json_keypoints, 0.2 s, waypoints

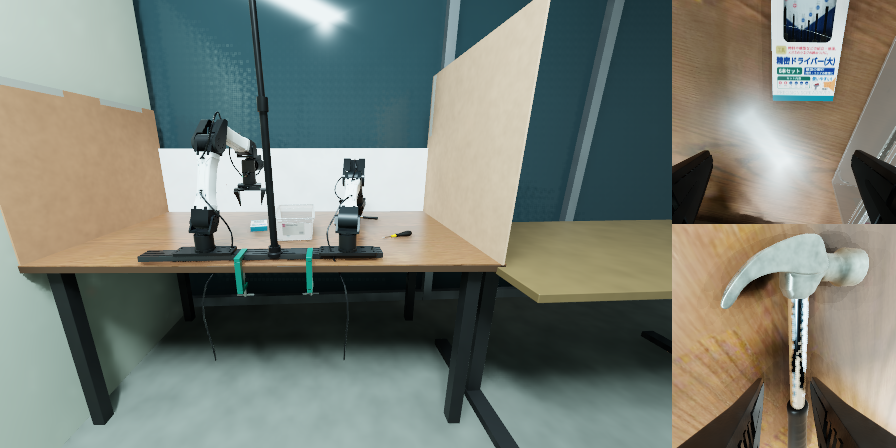R 572 -348 20, 28 -12 -95, 89 -33 30, 32. L 339 178 139, 3 2 -100, 24 -97 -1, 91. Camera -893 -193 369, 97 -2 -26, -2 -100 0
{"right": {"points": [538.0, -333.6, 134.6, 548.5, -339.1, 12.4, 594.6, -356.0, 28.0]}, "left": {"points": [335.1, 175.9, 258.8, 352.2, 124.5, 138.2, 325.8, 232.3, 139.6]}}

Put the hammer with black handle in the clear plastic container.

{"right": {"points": [543.7, -335.0, 131.2, 556.4, -340.6, 9.3, 602.1, -356.5, 25.5]}, "left": {"points": [322.4, 178.2, 269.9, 343.0, 125.3, 150.2, 316.3, 234.5, 150.0]}}
